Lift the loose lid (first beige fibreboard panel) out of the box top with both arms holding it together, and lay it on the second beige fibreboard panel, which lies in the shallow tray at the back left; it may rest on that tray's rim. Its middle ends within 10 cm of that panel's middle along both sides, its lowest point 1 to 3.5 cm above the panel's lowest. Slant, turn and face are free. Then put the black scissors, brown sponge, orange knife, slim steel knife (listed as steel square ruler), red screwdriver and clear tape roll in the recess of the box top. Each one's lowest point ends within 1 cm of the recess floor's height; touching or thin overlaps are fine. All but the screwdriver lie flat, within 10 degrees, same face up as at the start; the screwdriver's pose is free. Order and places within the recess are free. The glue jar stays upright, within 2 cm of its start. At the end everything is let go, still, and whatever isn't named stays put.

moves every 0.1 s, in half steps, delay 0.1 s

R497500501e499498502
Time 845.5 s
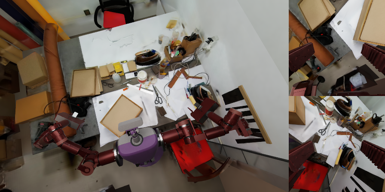C577 R588731289480582553561469572092e667731260 L369751263491597525589519459093e316740220

R491498501496496499500e496490505
R479496506490492499500e491480510
R470496509484490497500e486470519
R458498512480486496500e479462527
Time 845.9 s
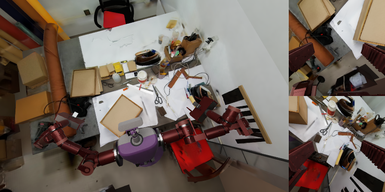C577 R584731290478585549558471576092e665728262 L369751263491597525589519459093e316740220

R444498518476482497500e472456537
R430500522471478497500e463454549
R419506525469476499500e456454560
R409512528464476501500e448460572
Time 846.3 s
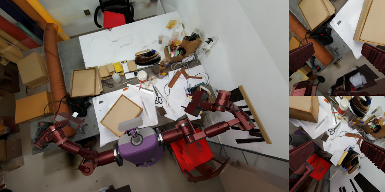C577 R571731294474592529545485588092e658719271 L369751263491597525589519459093e316740220

R400518531461474503500e438468585
R392526531461474504500e431482594
R381538532456476507500e421498603
R375546530453476510500e416516608
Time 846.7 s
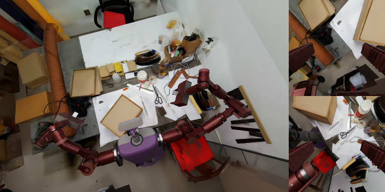C577 R548735300469595497527512596092e645714289 L369751263491597525589519459093e316740220

R371556529450478513500e411536608
R369564524449480515500e408556605
R368572519448484517500e406576598
R371574516450488520500e410592585
